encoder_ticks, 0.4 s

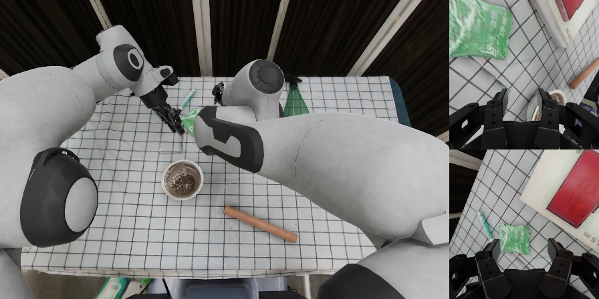R joints 8 19 10 -124 13 165 15, 623 -45 160, 32 23 -92, -75 -53 -40, 63. L joints 0 46 -4 -82 -24 99 4, 598 111 96, -45 -42 -79, -53 -59 62, 40. Camera 218 -32 838, 38 -2 -93, -2 -100 1
2135,2269,2167,642,2194,3921,2215,63,2043,2567,2007,1111,1771,3173,2099,40

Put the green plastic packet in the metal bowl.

2084,2413,2237,782,2215,3956,2112,58,2060,2590,1993,1118,1748,3172,2134,40
